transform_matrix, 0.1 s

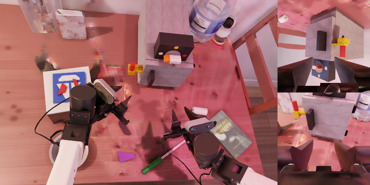R 363 -49 176, 90 18 -39, 20 -98 1, 42. L 421 133 190, 58 -70 -42, 75 65 -4, 42. Camera 147 201 847, 38 -16 -91, -6 -99 15
right matrix: 0.377 0.197 0.905 0.363 0.086 -0.980 0.178 -0.049 0.922 0.010 -0.387 0.176; gripper: 0.042
left matrix: -0.302 0.755 0.582 0.421 0.291 0.655 -0.698 0.133 -0.908 -0.042 -0.417 0.190; gripper: 0.042

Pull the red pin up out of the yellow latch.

right matrix: 0.373 0.134 0.918 0.381 0.055 -0.991 0.122 -0.034 0.926 0.005 -0.377 0.168
left matrix: -0.281 0.783 0.554 0.446 0.312 0.621 -0.719 0.129 -0.907 -0.029 -0.419 0.187
